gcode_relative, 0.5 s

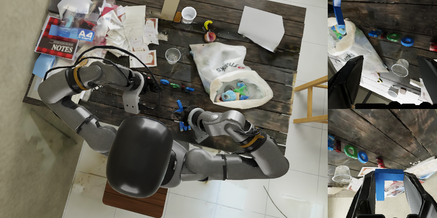R 164 -58 177, 22 52 -82, -73 65 22, 31. L 208 53 217, 18 -44 -88, 3 89 -45, 61. Camera 60 -26 800, 15 4 -99, 26 -97 0

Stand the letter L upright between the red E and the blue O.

T1 G91 G1 X-2.1 Y20.9 Z13.4 A3.4 B-5.8 C10.3 S0.0
T2 G91 G1 X-15.9 Y-13.6 Z15.8 A-11.2 B3.1 C-9.3 S61.0
